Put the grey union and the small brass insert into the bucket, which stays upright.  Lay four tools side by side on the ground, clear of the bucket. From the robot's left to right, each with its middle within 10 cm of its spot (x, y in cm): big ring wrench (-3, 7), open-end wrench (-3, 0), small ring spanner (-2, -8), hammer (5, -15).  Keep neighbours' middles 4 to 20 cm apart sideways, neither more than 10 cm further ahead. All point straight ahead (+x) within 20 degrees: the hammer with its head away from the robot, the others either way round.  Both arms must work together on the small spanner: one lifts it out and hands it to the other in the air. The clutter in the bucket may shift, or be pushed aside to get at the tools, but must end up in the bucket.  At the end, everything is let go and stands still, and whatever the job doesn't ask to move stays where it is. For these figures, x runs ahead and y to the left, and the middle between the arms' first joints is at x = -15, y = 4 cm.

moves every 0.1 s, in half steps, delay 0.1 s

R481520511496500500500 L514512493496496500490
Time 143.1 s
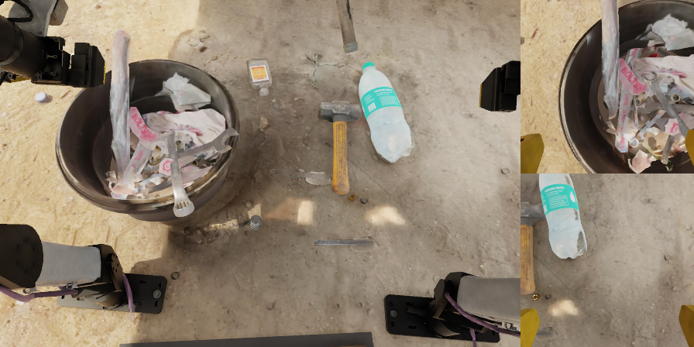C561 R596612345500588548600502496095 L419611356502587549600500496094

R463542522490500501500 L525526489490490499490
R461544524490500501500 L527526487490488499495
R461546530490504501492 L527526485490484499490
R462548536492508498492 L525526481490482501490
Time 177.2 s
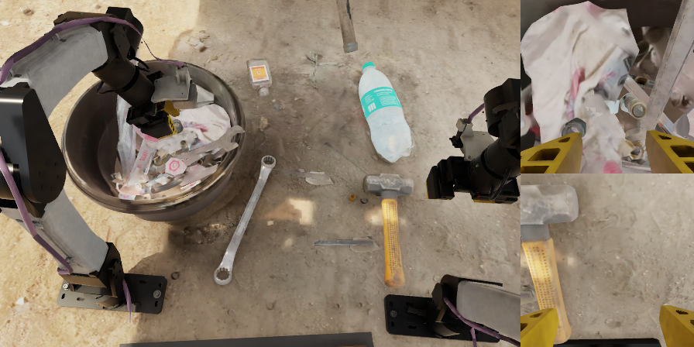C561 R587655324498600508600502495068 L455655362544590500502499400042

L524484455502516492500
L520484461502514494500
L516484467502512494500
L515486471502508496500
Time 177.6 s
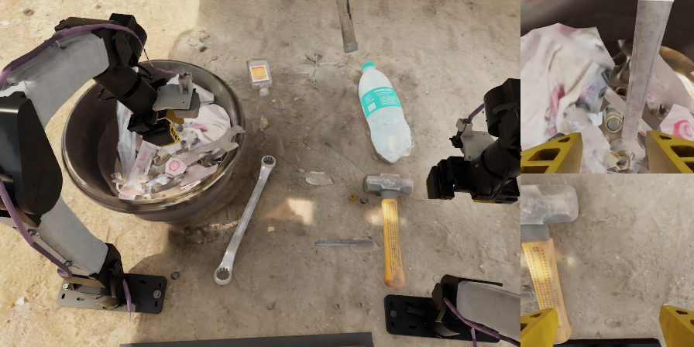C561 R587655324498600508600502495068 L457654357547588497495499400042

L515488471500508496500
L517488471500508494500
L517490471500506494500
L513490475500506494500
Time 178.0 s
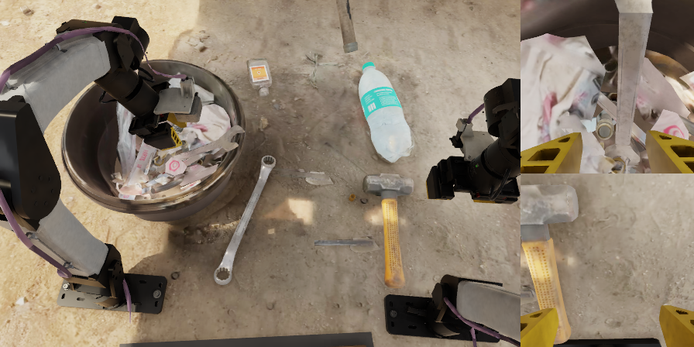C561 R587655324498600508600502495068 L459654355548588495492499400042

L511488479502504496500
L507488486
L507488486
L507488488
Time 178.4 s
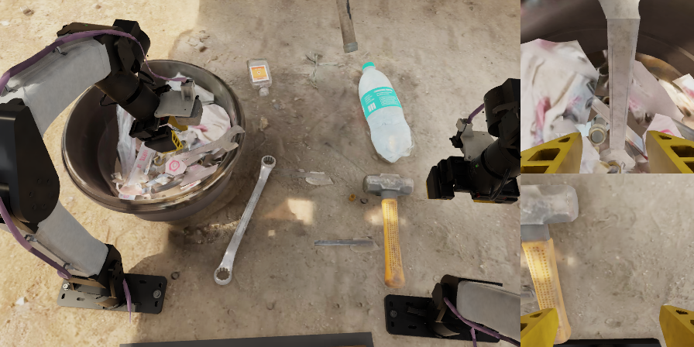C561 R587655324498600508600502495068 L459654353548587494491498400042

L507488490
L505490490
L504494494
L502500494
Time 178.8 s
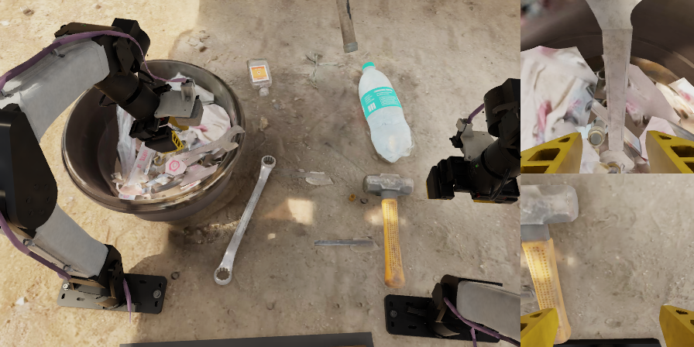C561 R587655324498600508600502495068 L460652352549587495490500400042

hold
hold
hold
hold
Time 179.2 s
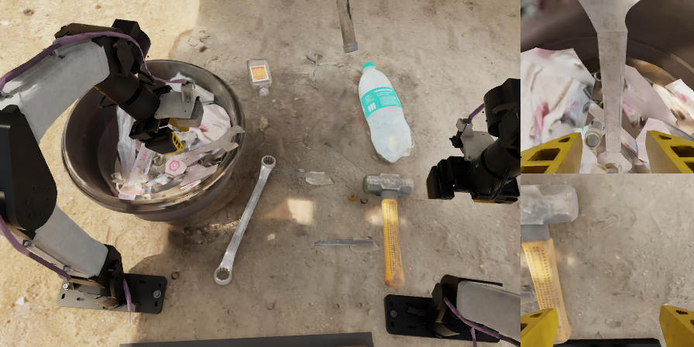C561 R587655324498600508600502495068 L460652352549587495490499400042

hold
L512526497
L524552495
L530562496
L528554509506496500500
L521536521508492498500
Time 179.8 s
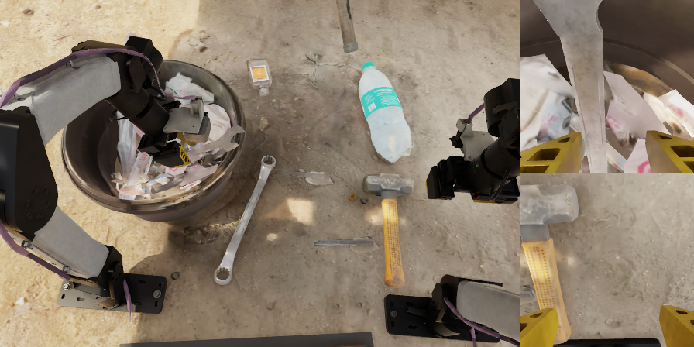C561 R587655324498600508600502495068 L464660348549587490487496401042

L515524525508492498500
L511522521506494500500
L511520521
L509518522504498500460
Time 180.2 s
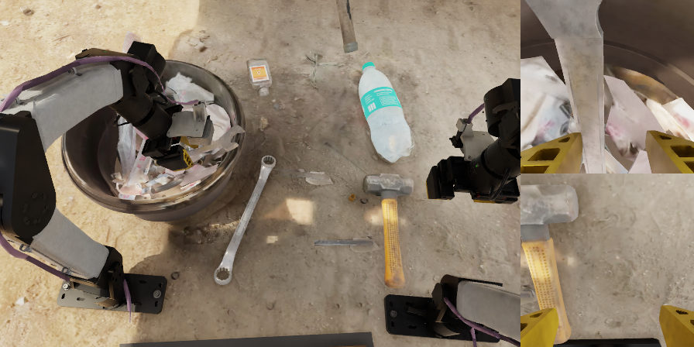C561 R587655324498600508600502495068 L464661347549587492490497401042

L507516522504500500460
L507516512500500500480
L504518506
L504518508
